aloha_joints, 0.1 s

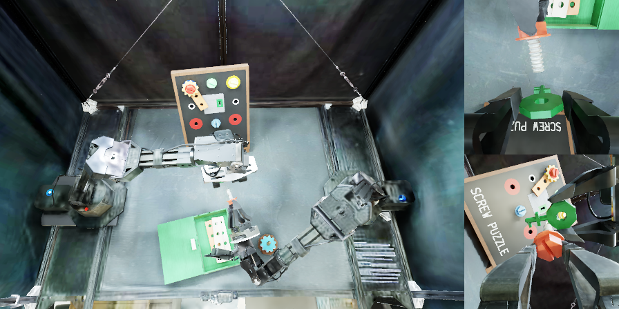R joints 35 39 5 -88 108 60, -63 -27 169, 91 37 19, -7 -32 94, 23. L joints -2 33 -43 6 108 -106, -2 -5 200, 11 14 -98, -26 96 10, 40. Camera -286 -20 962, 44 -1 -90, -1 -100 0
[-0.029, 0.575, -0.750, 0.111, 1.887, -1.853, 0.67, 0.614, 0.689, 0.088, -1.544, 1.888, 1.049, 0.39]

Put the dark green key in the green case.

[-0.042, 0.553, -0.775, 0.228, 1.929, -1.658, 0.00, 0.609, 0.672, 0.083, -1.547, 1.884, 1.050, 0.00]
